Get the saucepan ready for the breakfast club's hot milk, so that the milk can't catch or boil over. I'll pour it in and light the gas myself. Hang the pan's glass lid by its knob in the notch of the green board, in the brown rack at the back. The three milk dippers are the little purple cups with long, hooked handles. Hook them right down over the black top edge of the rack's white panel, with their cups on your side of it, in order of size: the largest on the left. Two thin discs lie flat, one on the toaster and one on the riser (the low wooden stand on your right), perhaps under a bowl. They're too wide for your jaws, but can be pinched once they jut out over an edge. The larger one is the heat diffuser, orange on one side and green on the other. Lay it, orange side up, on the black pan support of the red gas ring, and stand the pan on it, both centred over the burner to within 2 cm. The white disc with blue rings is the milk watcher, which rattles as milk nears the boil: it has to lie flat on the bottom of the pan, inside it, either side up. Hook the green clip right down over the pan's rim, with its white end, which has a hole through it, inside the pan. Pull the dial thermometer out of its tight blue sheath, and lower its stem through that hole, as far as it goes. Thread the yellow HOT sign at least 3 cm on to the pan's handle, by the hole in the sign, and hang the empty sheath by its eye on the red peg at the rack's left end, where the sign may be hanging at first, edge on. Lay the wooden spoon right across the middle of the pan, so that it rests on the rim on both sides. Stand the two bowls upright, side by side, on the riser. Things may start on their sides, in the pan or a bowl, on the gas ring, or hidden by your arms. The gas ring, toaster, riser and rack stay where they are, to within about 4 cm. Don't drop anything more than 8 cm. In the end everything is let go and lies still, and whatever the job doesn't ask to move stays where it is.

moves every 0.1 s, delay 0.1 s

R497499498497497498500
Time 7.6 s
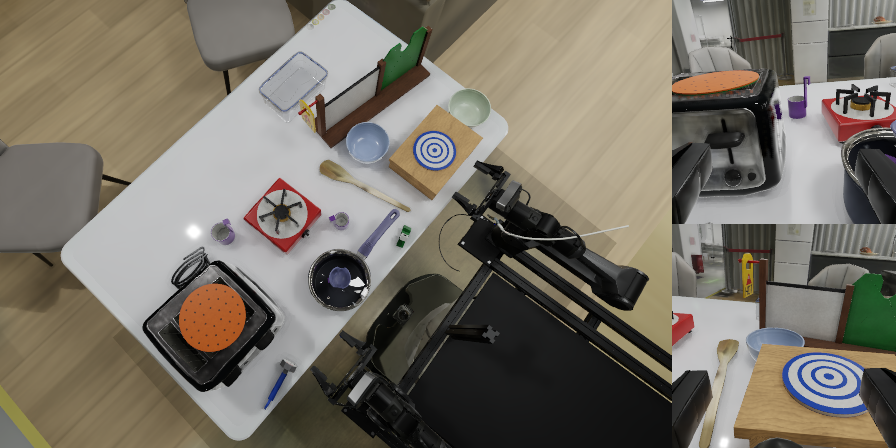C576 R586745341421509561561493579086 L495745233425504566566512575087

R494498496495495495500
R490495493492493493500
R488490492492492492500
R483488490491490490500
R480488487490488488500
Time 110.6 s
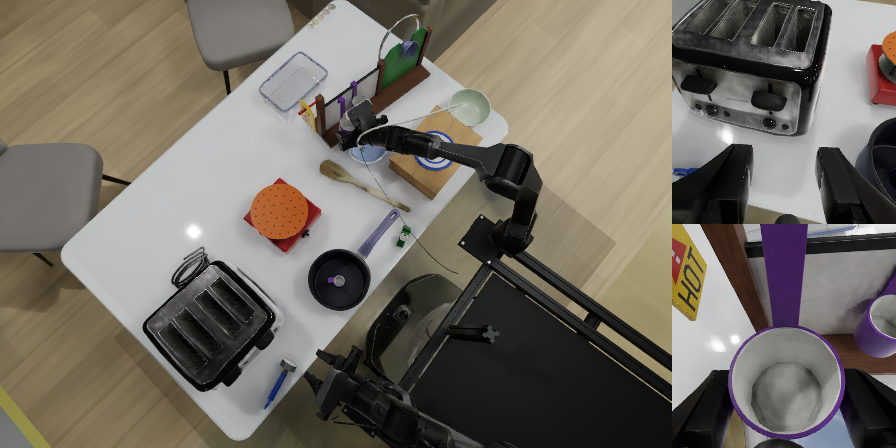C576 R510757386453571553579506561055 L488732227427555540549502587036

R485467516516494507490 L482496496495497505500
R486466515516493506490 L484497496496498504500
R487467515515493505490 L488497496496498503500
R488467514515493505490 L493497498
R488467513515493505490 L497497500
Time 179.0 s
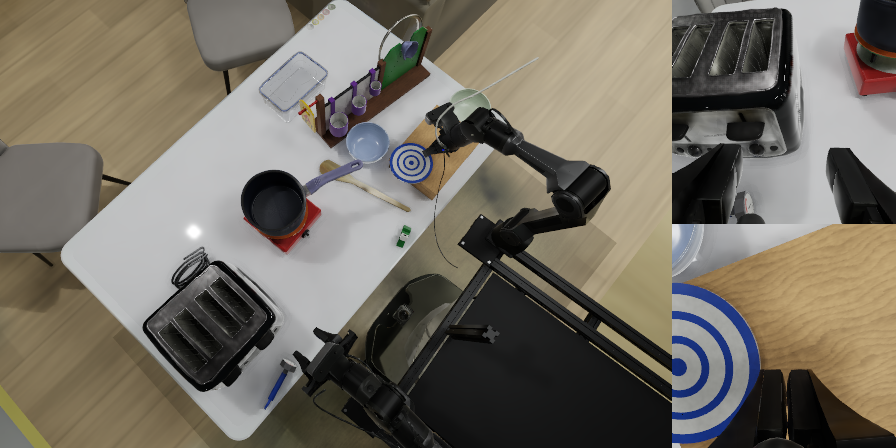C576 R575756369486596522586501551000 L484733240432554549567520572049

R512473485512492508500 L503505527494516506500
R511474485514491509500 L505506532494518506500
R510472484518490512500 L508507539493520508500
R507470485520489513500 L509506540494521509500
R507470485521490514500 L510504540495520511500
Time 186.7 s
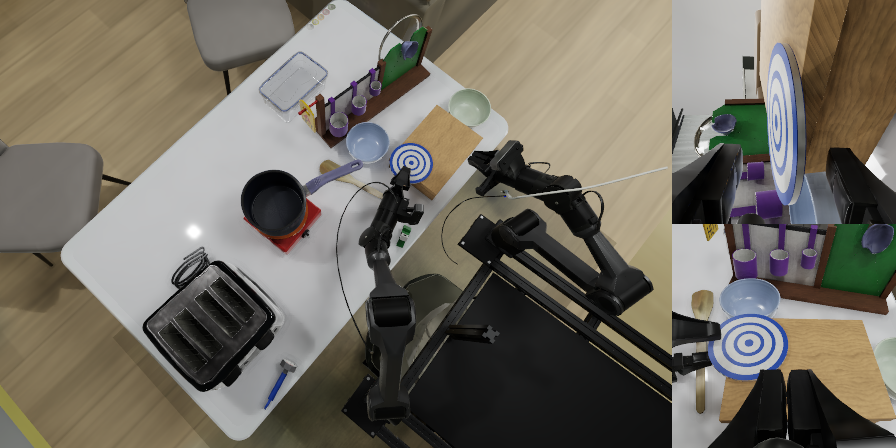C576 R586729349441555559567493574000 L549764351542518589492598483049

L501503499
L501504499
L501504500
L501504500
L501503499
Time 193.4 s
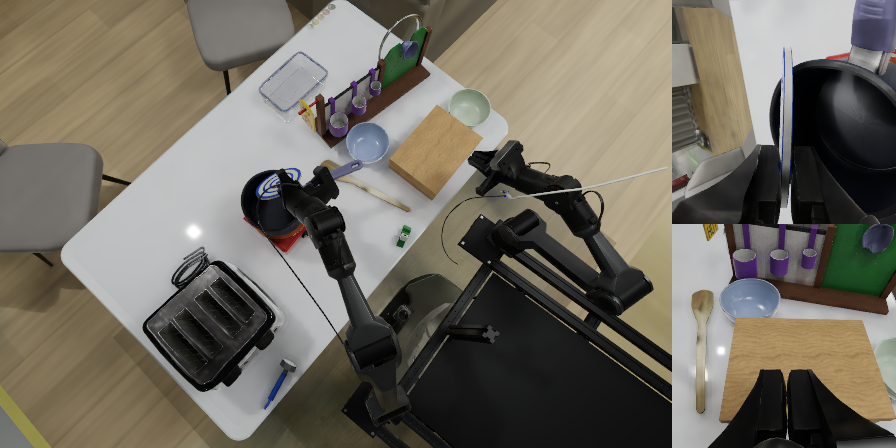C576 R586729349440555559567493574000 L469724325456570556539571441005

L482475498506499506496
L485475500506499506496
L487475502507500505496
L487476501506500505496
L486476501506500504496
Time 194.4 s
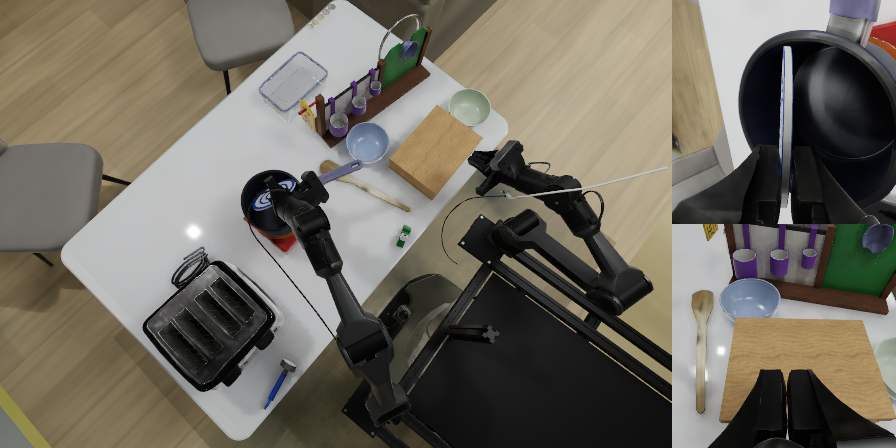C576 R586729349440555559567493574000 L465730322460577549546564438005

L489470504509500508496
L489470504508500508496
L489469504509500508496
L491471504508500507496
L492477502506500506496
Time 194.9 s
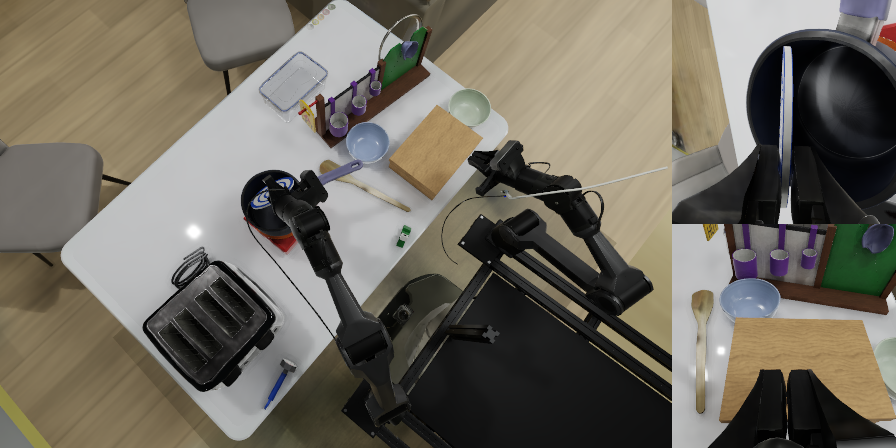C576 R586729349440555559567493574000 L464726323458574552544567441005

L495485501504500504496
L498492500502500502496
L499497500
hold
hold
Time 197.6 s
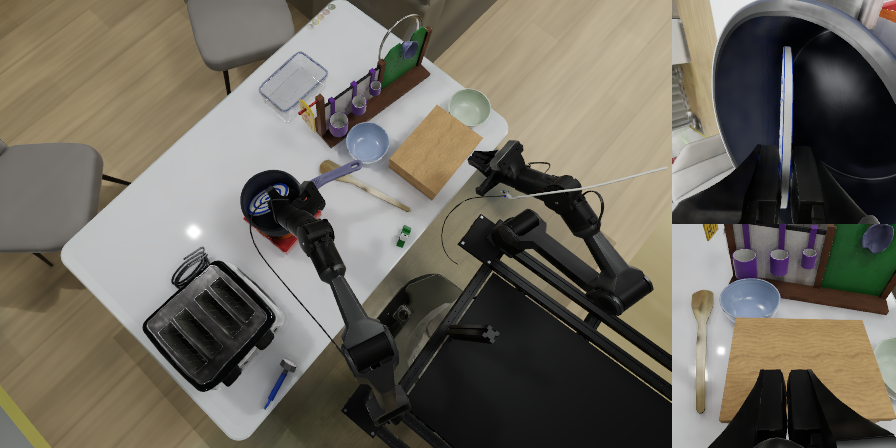C576 R586729349440555559567493574000 L461742322449568552541573444005

L503507500
L503507500
L503506500
L503505501
L502503501
L500503500
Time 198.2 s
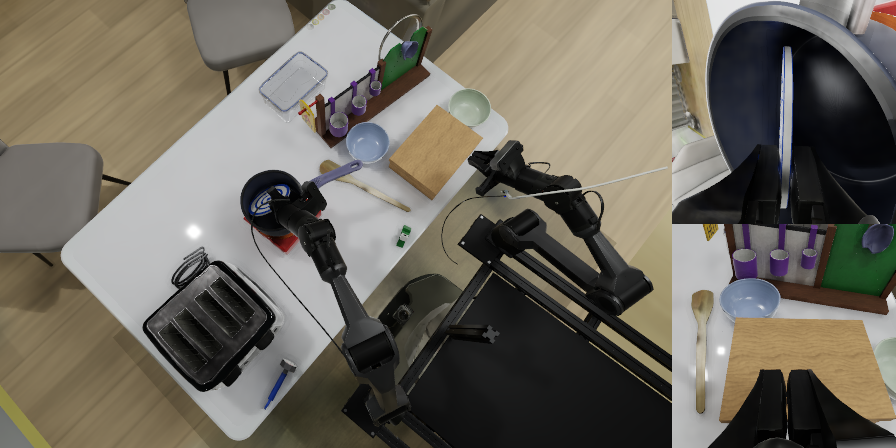C576 R586729349440555559567493574000 L461743322449569552541572444005

L499503500
L499503500
L500502500
hold
hold
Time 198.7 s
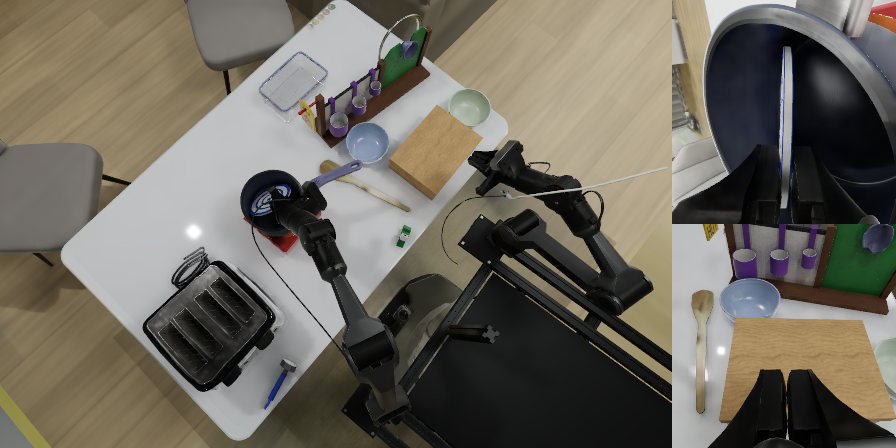C576 R586729349440555559567493574000 L461744322449569551541572444005

hold
R487497507495500500525 L500500499500500499514
R474494513490500501525 L500500499500500499513
R476493513491500501518 L500500499500500499510
R473491516493502501500 L502498497
R469490516494501501500 L504495494
R462488518494502501500 L506493492
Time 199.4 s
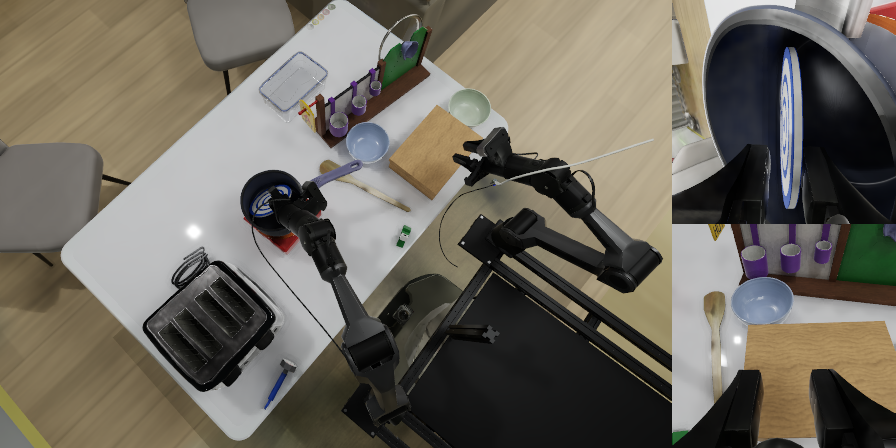C576 R576728354440563549566504575025 L462744322450569551541572444017

R473490514497502501500 L506493492
R473489514499503501500 L507491492
R470489515500503501500 L509490491
R464485517500503502500 L510490491499500499500
R474486513502503502500 L509491493
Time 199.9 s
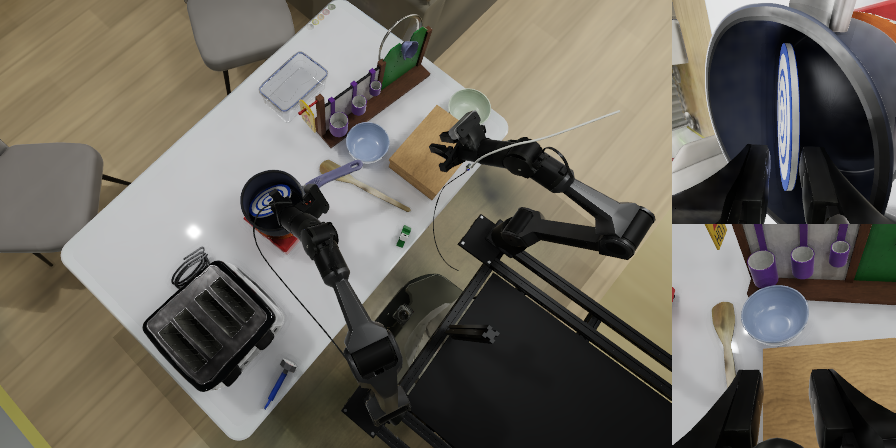C576 R563728359443568546569509572025 L463741320450569551541572444017

R474485512503503502500 L510490491
R471484513504504502500 L512489488
R466481516505504503500 L514488485
R476483512505503503500 L511491488
R476481511506503504500 L508492485499497498500
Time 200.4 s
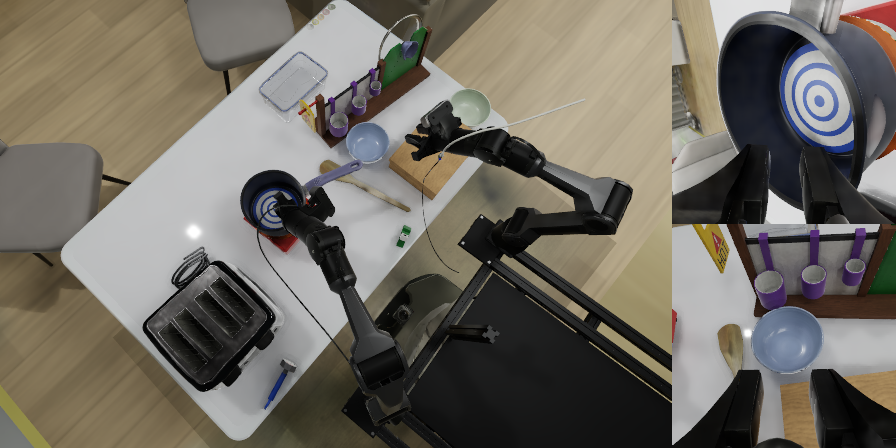C576 R547726365445569547573511568025 L467735316449569552540572444017

R473478512507504505500 L506493481499496496500
R466475515508505506500 L506492476500494495500
R477477511508503505500 L504495481500495496500
R477475511509503506500 L503497478502493494500
R474473511510503506500 L503499474503491491500
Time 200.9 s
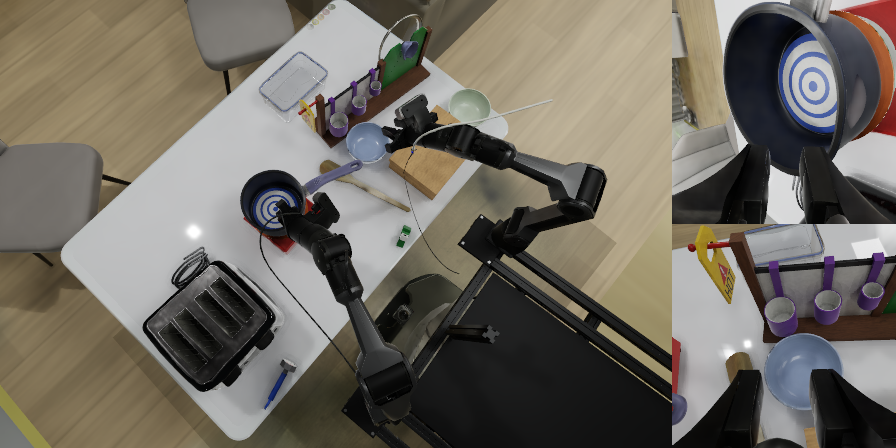C576 R535726369446568551576512564025 L469731310449569551545572447017

R468470513511505507500 L503500468504489489500
R479471509510503506500 L502501476503491491500
R480469509511503507500 L502503477503491491500
R477465510513503508500 L502507475504490490500
R472462511514504509500 L502508472504489488500
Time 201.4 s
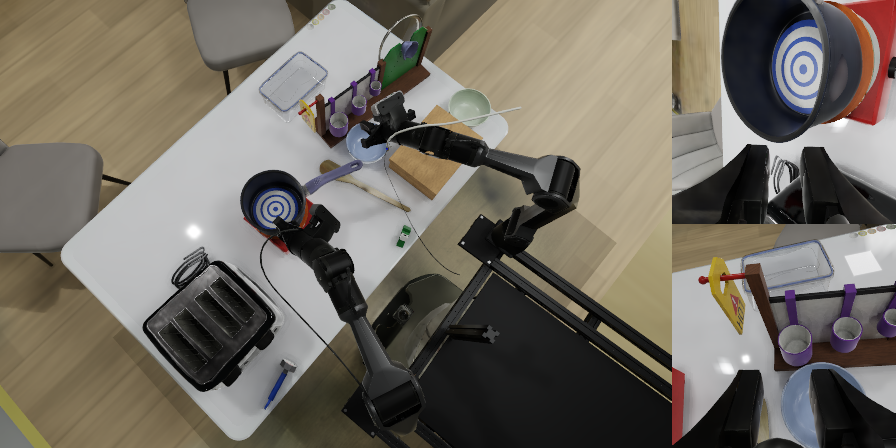C576 R521726374447563557579512560025 L471728301450571550556570457017

R468463510517504508500 L502508469506487487500
R468463508519503507500 L503509469507486486500
R477463507518503506500 L503511474505487488500
R482463505519503505500 L503511473506486487500
R484461504520502504500 L503512469508484486500
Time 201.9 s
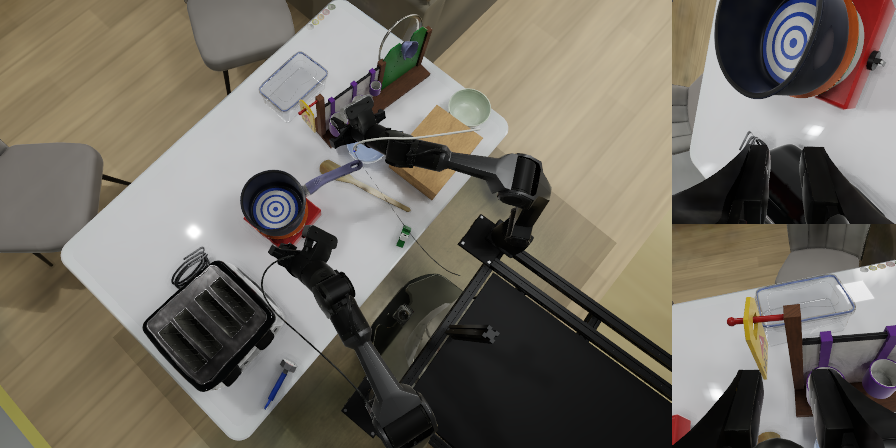C576 R503727376446553565580508560025 L472727288451573549571565474017

R495459505517503504500 L504514464509482484500
R507457505514503503500 L504514464510481484500
R515454505511503504500 L504514466511481485500
R519452506510504504500 L504515467511481485500
R519452506509504504500 L504515468511481486500
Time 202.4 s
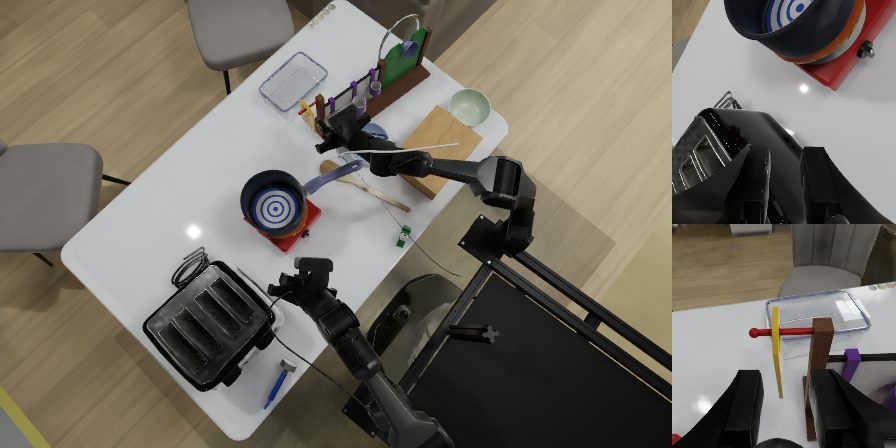C576 R495729376445547568579503561025 L474728271451573547585553505017

R520453506509504504500 L503516468512480486500
R518456504508503504500 L503516469512480487500
R513463502507501504500 L503516469512480487500
R508477501505500503500 L503516470512480488500
R503490500 L502517470512479489500
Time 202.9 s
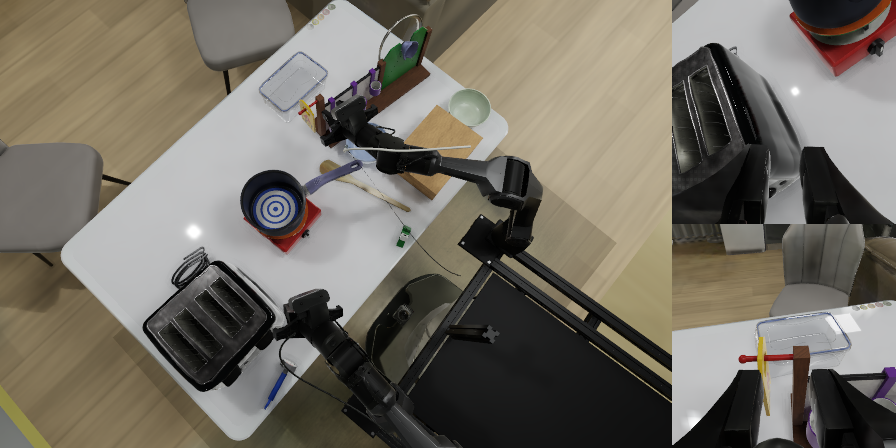C576 R499719378446541573581501559025 L476729257448571547585540534017

L502517471513479490500
R499504499 L501517471513479490500
R499505499 L503513470514479492500
R499503499 L504510469514480494500
L501509481509486496500
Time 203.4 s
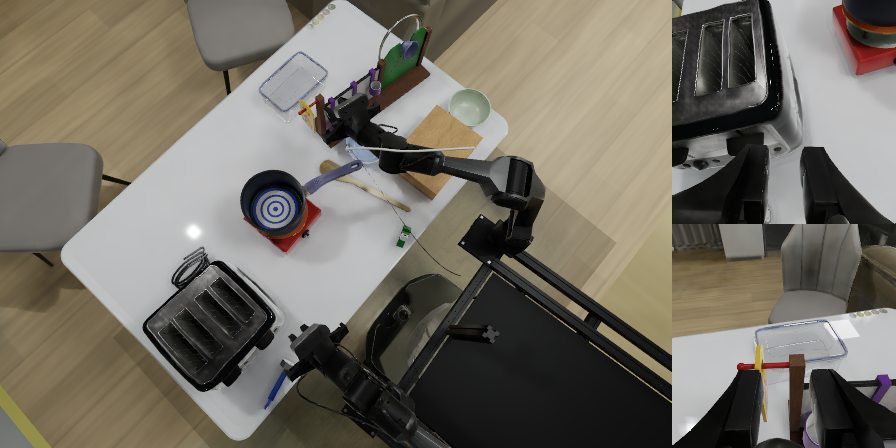C576 R500717378445539574581501559025 L480730240437565543571524566017

L501509484509488497500
L500510485508488497500
L499510483508488497500
L497510490505491497500
L496510493503493497500
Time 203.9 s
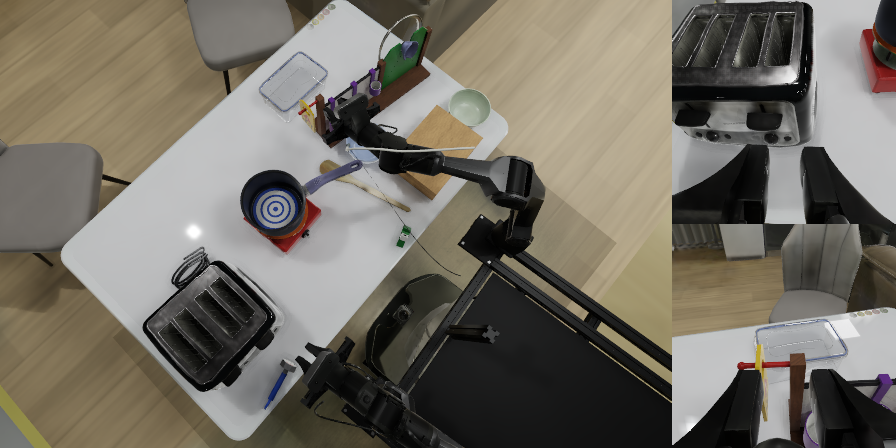C576 R500717378445539574581501559025 L483729231428557541558516580017

L496510496504494497500
L495511495503494497500
L495511496502494497500
L494510496502494497500
L494510496501495497500
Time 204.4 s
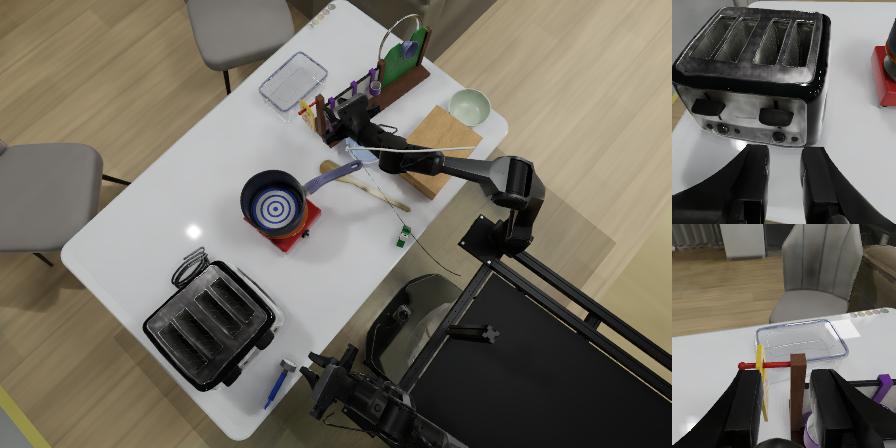C576 R500717378445539574581501559025 L485728227424552539551511585017

L494510497501496497500
L493511499500497496500
L492512502499498496500
L492512505498499495500
L492512506498500495500
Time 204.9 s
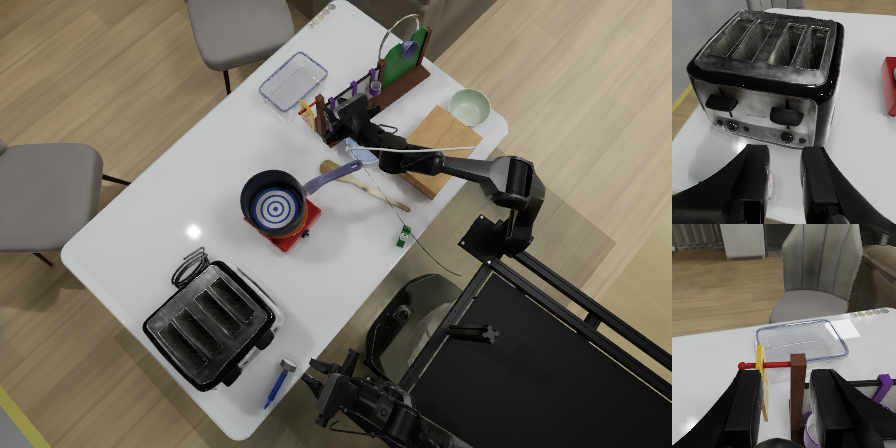C576 R500717378445539574580501559025 L486728224421549537546509588017

L491511506498500495500
L491511506497500495500
L492511506497501495500
L494509505498500496500
L496505503
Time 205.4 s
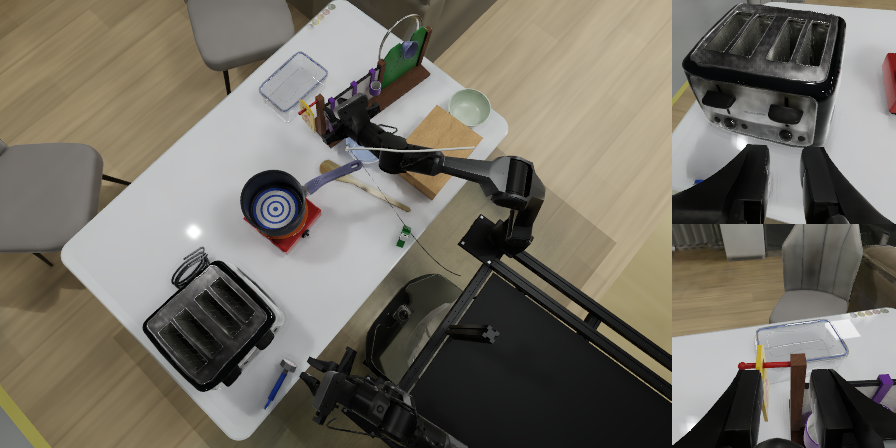C576 R500717378445539574580501559025 L484730225423552536547509588017

L498503502
hold
hold
hold
hold
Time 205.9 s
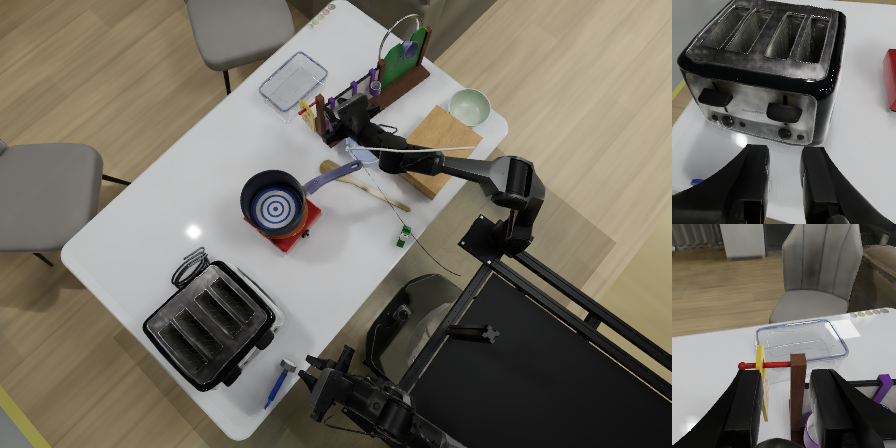C576 R500717378445539574580501559025 L483730226423553536547508588017

hold
R497510494495499500514
R494520489491498501514
R488532487487497501508
R485537488486496502500
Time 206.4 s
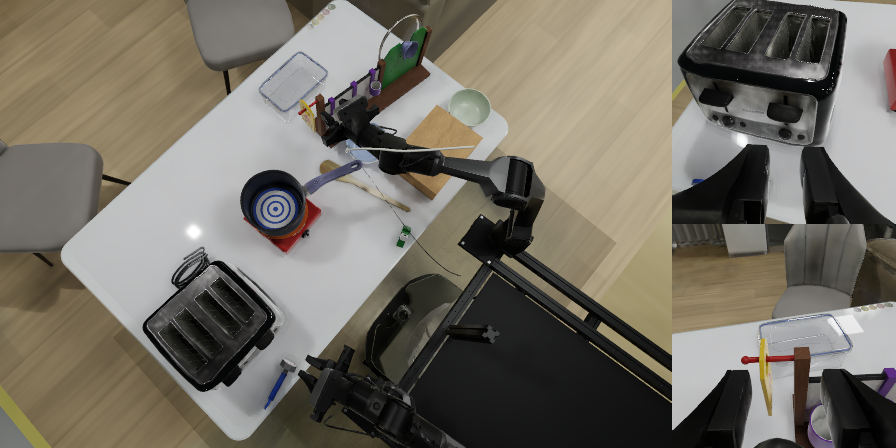C576 R499721376444543571580505560039 L483730226423553536547509588017

R485537491487497502500
R489527494490498502500
R491521499493499501500
R493517502495500501500
R494516504496500501500
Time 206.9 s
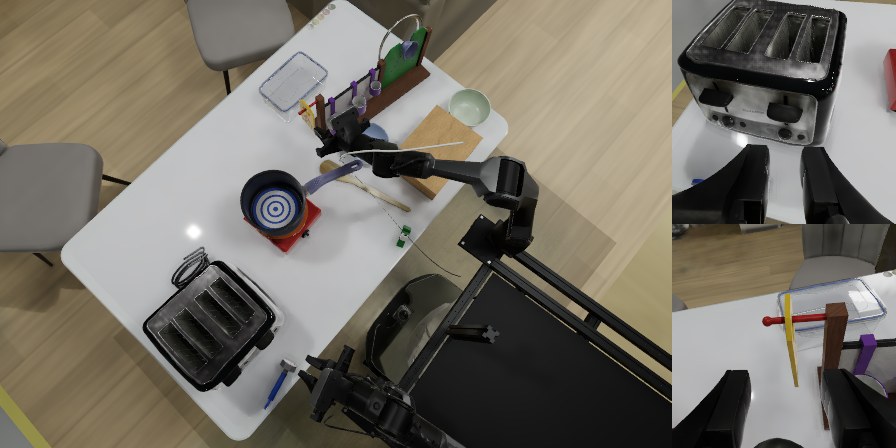C576 R494732373441550564577511562039 L483730226423553536547509588017

R495513505496500501500
R496511505496500501500
R497510504497500501500
R497509504497501502500
R496508503497501502500
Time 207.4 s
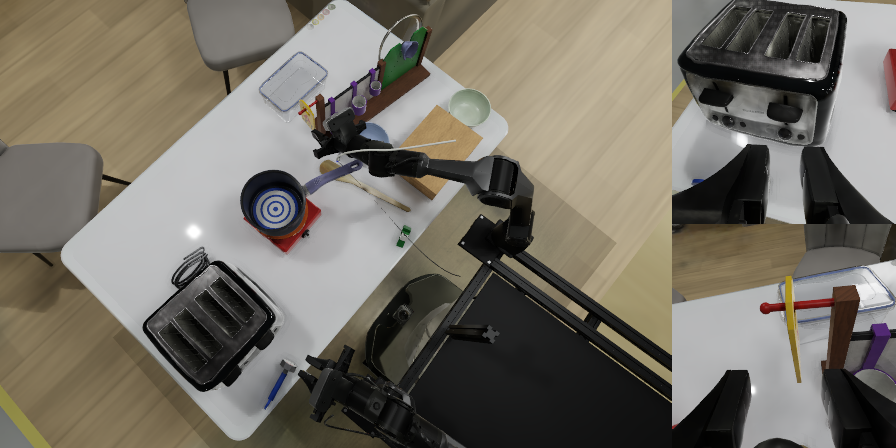C576 R492737374441552562577513563039 L483730226423553536547509588017

R497507504497501501500
R498504504
R499500504
R500497503
R500496502
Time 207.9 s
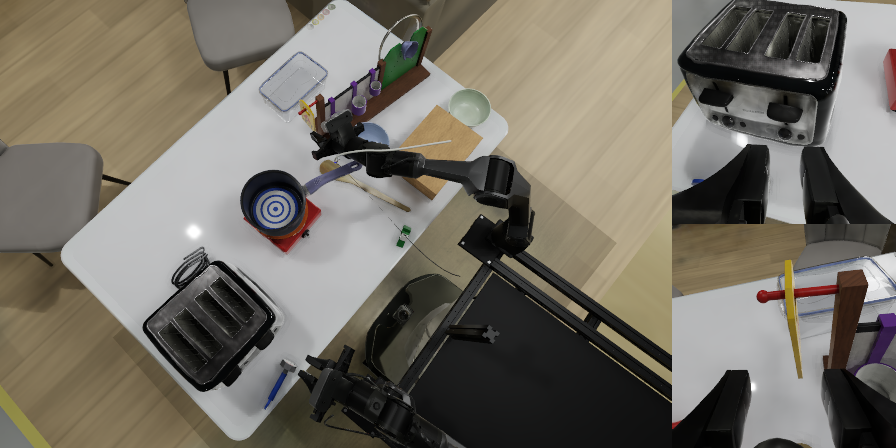C576 R492740374442553562577513562039 L483730226423553536547509588017

R500496502498500502500
R500496502
R500496502
R500495501
R499496500
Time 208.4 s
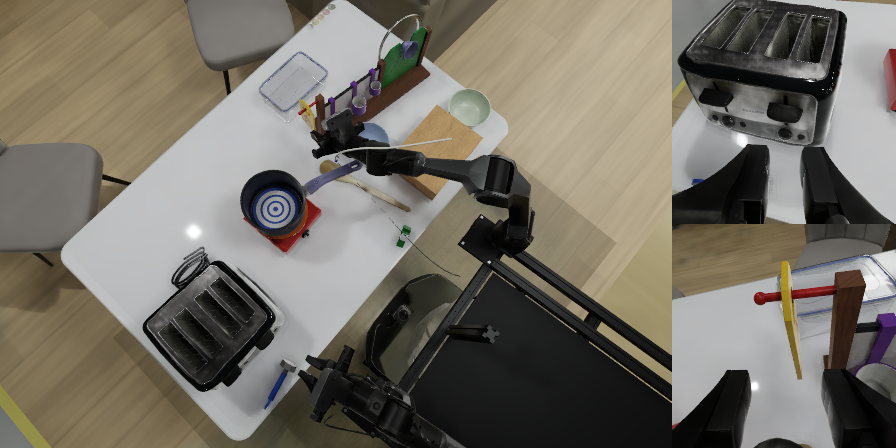C576 R492740375442554561578514561039 L483730226423553536547509588017

R499497499
R500498499
hold
hold
R496503508504500498486
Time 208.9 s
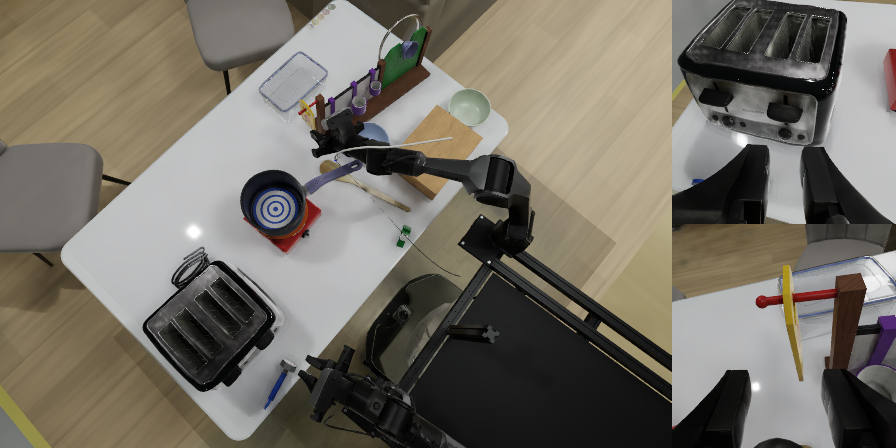C576 R492740375441553561577515562039 L483730226423553536547509588017

R492507516507500496486
R488511523510499494492
R487516526512499493500
R491513520509499494500
R491510516506499496500
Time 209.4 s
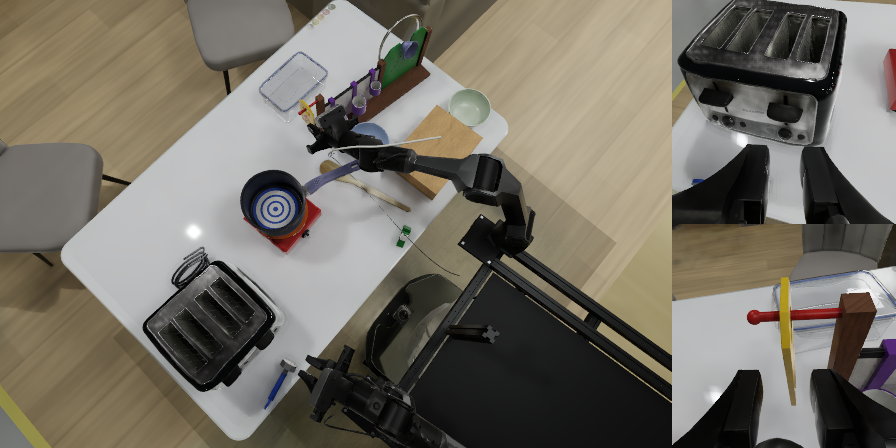C576 R488743382443550565577505564026 L483730226423553536547509588017

R491506513504499498500
R493503510503499499500
R494504509
R494504508
R494504508
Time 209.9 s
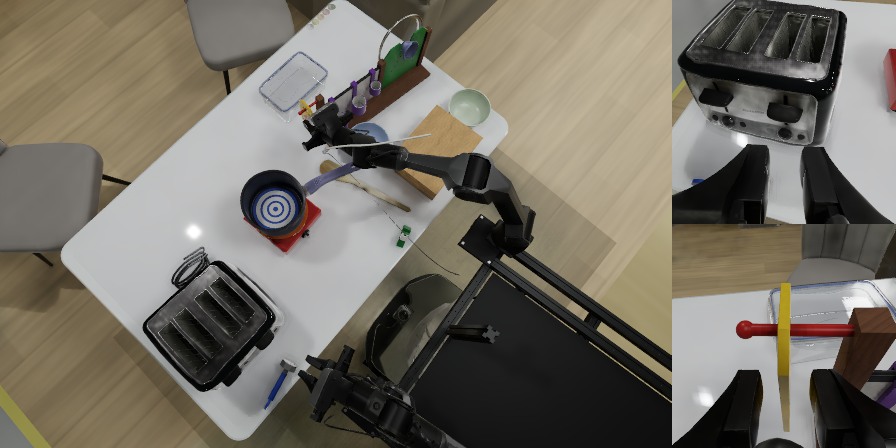C576 R485745386443549566576502565026 L483730226423553536547509588017

R495504507
R497503505
R499502503
hold
R500500501
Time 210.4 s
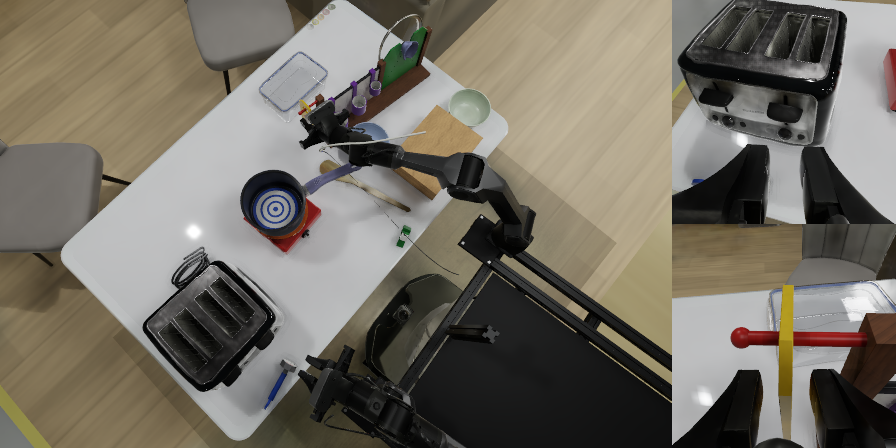C576 R483747387443549566576501565026 L483730226423553536547509588017

R500500501
R500501501
hold
R500501501
hold
R500501500
R500501500
hold
R500502500
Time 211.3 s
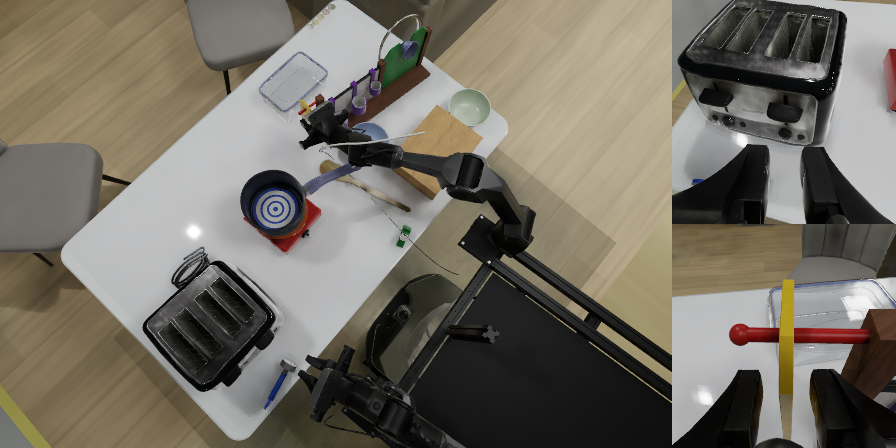C576 R483748387443549566576501565026 L483730226423553536547509588017

hold
R500502500
R500503500
R500503500
R500503500
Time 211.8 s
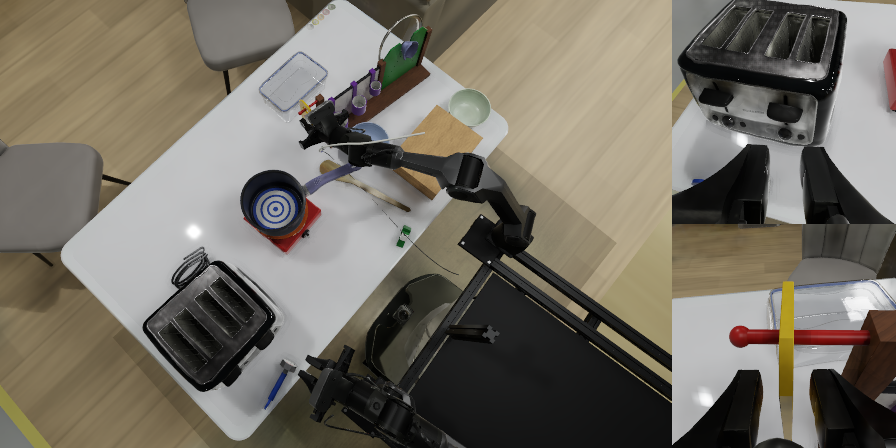C576 R483748388443549566576502565026 L483730226423553536547509588017

R501503500
hold
hold
hold
hold
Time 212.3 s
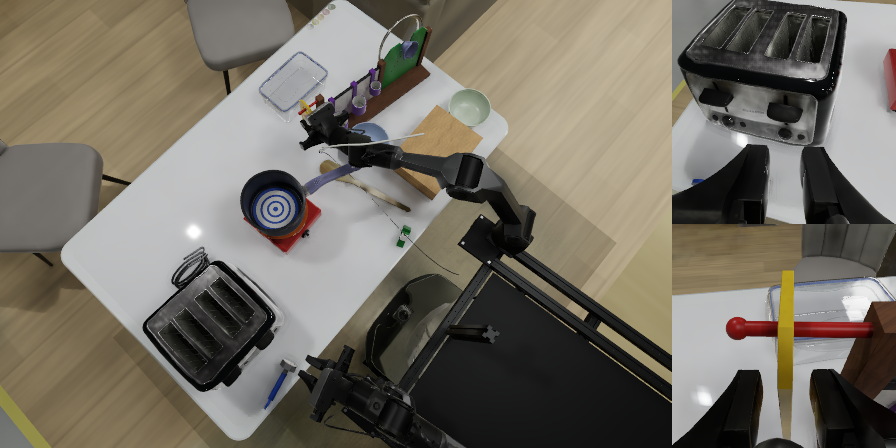C576 R483749387443549566576501565026 L483730226423553536547509588017

hold
R500499500500500499475
R500498500500500499475
R500498500500500500488
hold
hold
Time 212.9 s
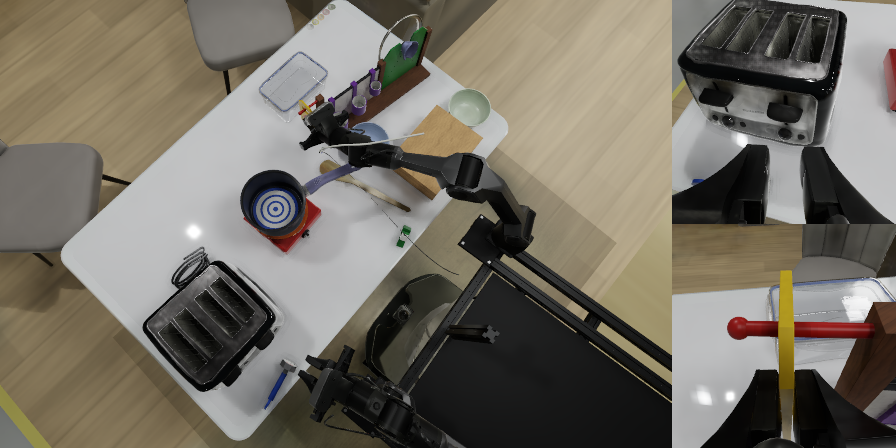C576 R483749387443549566576501565005 L483730226423553536547509588017

hold
hold
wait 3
R495497496
R489494491
R482494485501500501496
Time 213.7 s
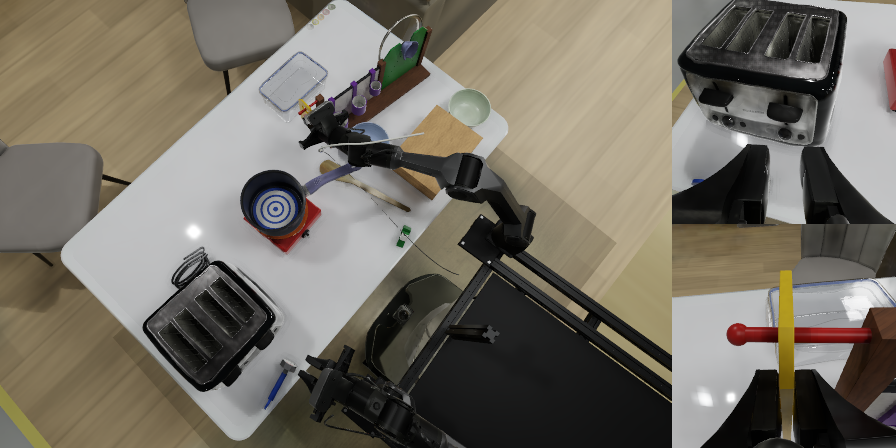C576 R482747388444549567577502564005 L483730226423553536547509588017

R478496480
R478492475500498502496
R482487473499498503496
R487478470497498504496
R491471467497498506496
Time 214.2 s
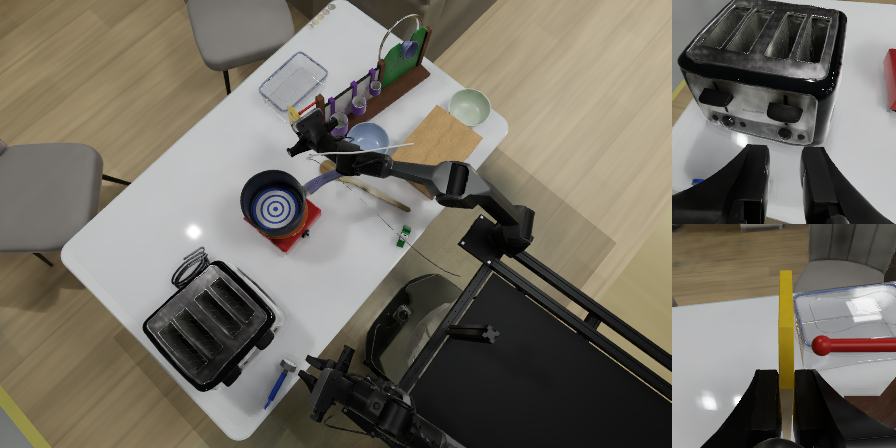C576 R474743379442548566577505564005 L483730226423553536547509588017

R498467463495498507496
R503464460493499507496
R512460455489501508496
R519461452487503508496
R523466456486504508496
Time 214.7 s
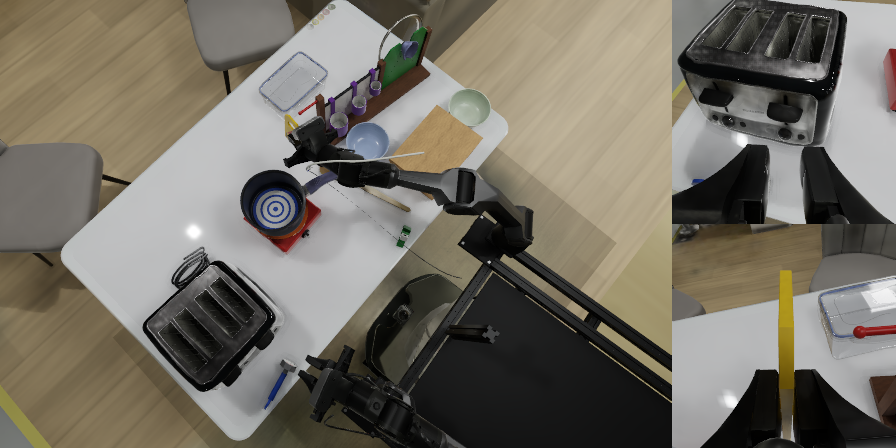C576 R475732365439550562576516562005 L483730226423553536547509588017

R524473461487505508496
R519483470490504506496
R520489472490504505496
R522491471489504504496
R523492470489504503496
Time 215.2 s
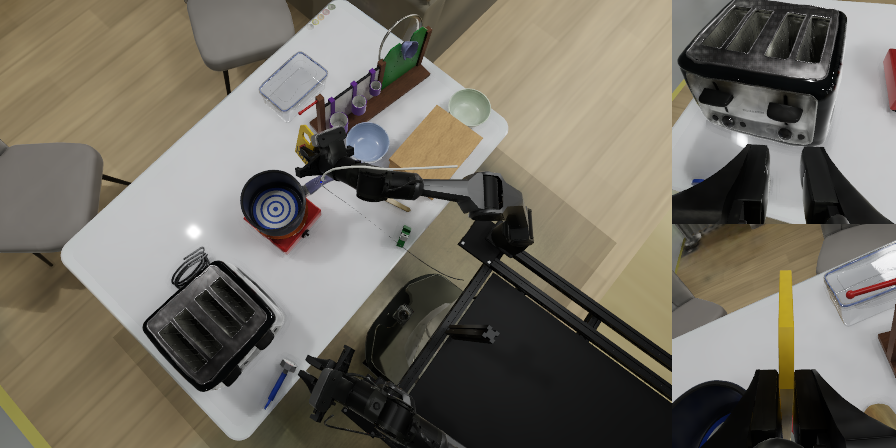C576 R485721350439554557578534552005 L483730226423553536547509588017

R525496468489504502496
R527501467489504501496
R529506467489504500496
R530512470489504498496
R531517472490504496496
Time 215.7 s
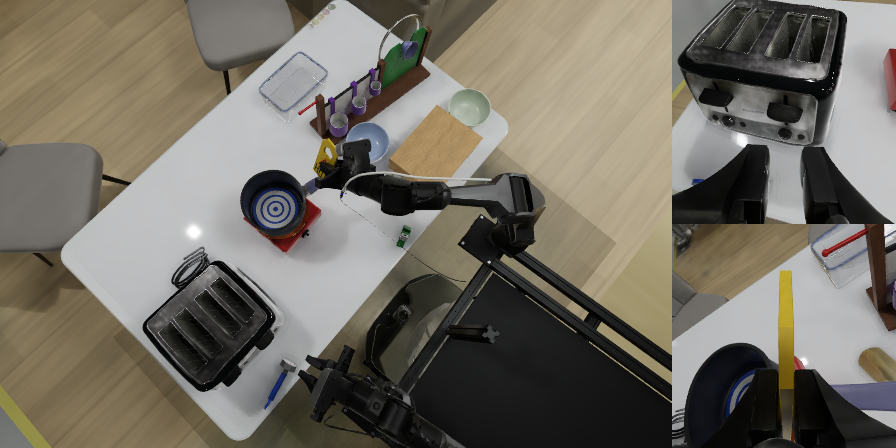C576 R498716336440562551580546538005 L483730226423553536547509588017

R532521474492505494496
R522519482495504495496
R522524487497504493496
R525531489499504491496
R531537489499506489496
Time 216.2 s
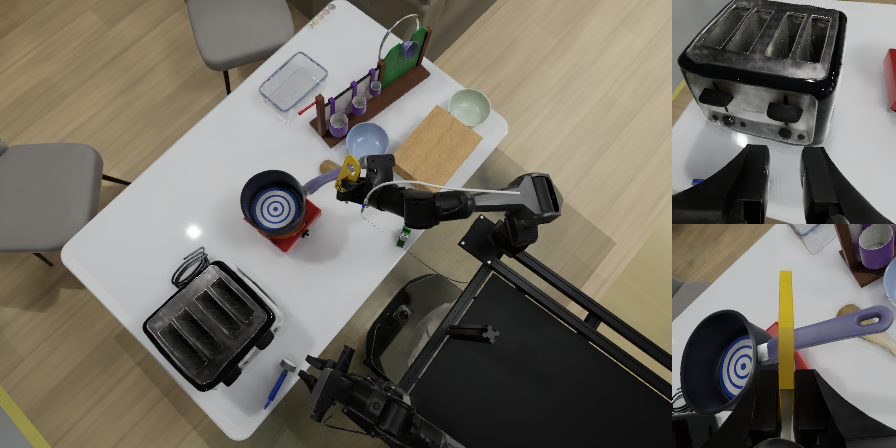C576 R511720328446569548584546528005 L483730226423553536547509588017

R524532492500505490496
R523533498504505489496
R525537505507506487496
R530543509509507485496
R524537510509506487496
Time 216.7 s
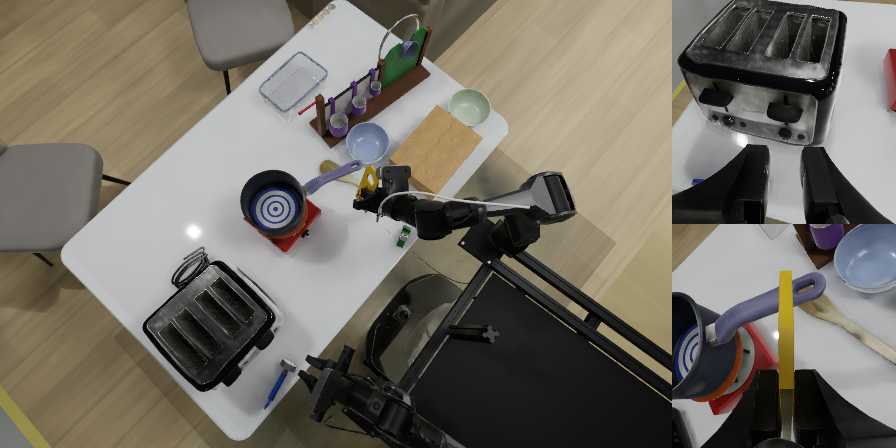C576 R523729326458575552591536521005 L483730226423553536547509588017

R520535517512505487496
R519536525516505487496
R520538529518506486496
R516537535521504485496
R511535541523502486496
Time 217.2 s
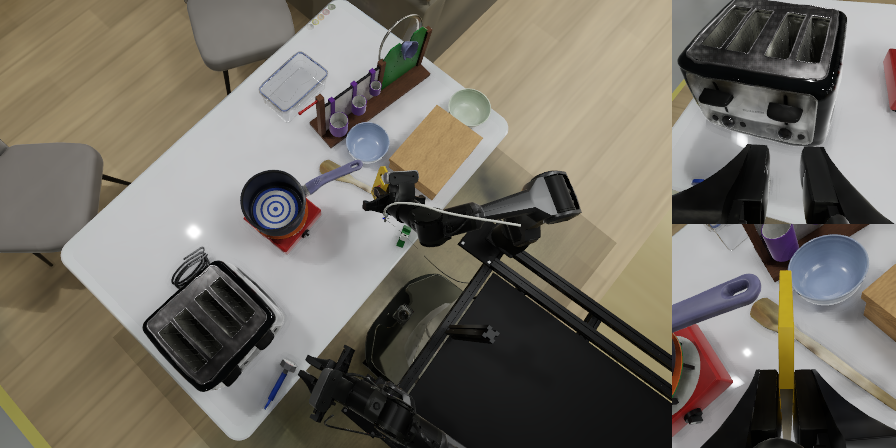C576 R530738331468572561595525520005 L483730226423553536547509588017

R506530536521501487496
R501528534520498487496
R498525532519497488496
R497523531519497488496
R499520525516498490496
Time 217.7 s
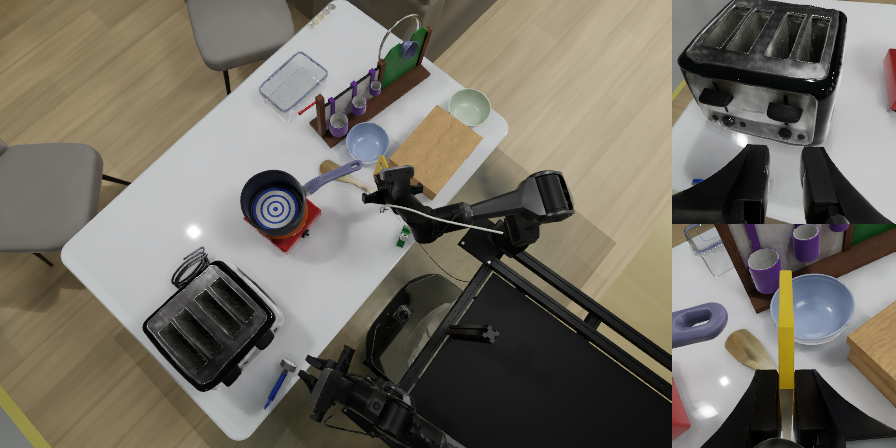C576 R530745344471560574595513527005 L483730226423553536547509588017

R499518521515497490496
R499517519513497490496
R499517518513498490496
R500516517512498490496
R502516517512499490496
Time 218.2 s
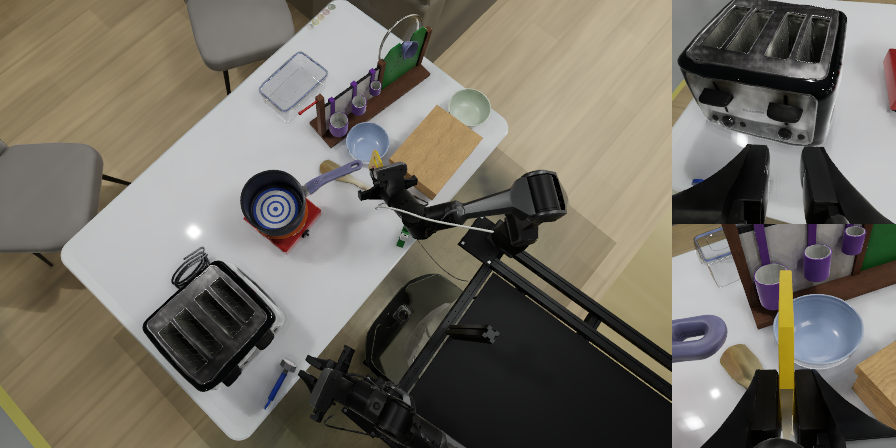C576 R528747348468555577594508533005 L483730226423553536547509588017

R502515517512499491496
R502515516512499491496
R503514514511500491496
R505513512509501492496
R507512511508502492496
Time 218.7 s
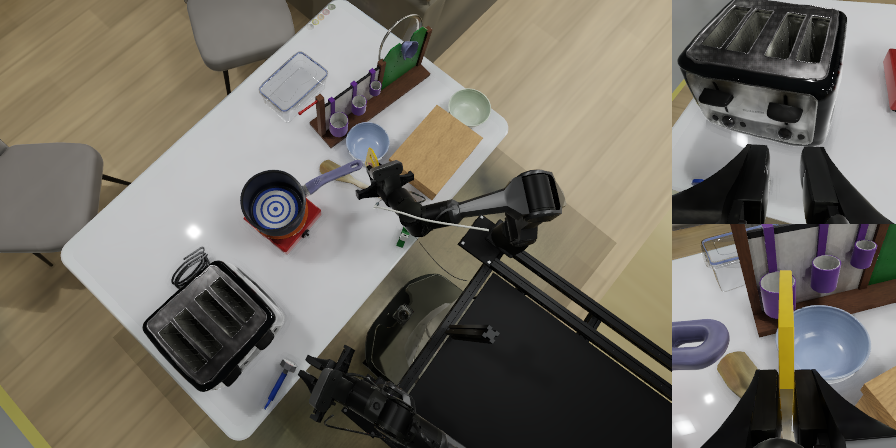C576 R526748351465551579592504538005 L483730226423553536547509588017

R507512510507502493496
R507511509507502493496
R508511509507503493496
R508511509507503493496
R508508509507503494496
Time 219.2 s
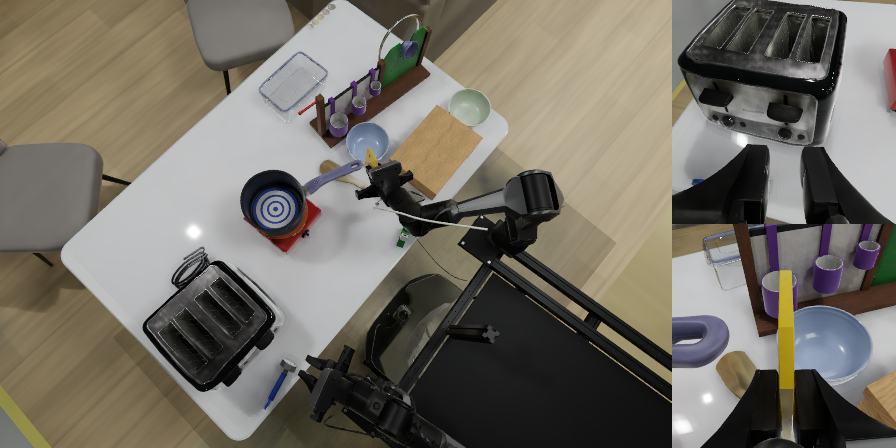C576 R526750352466550580592501539005 L483730226423553536547509588017

R507504507505503496496
R504501504503502498496
R503500502
hold
hold
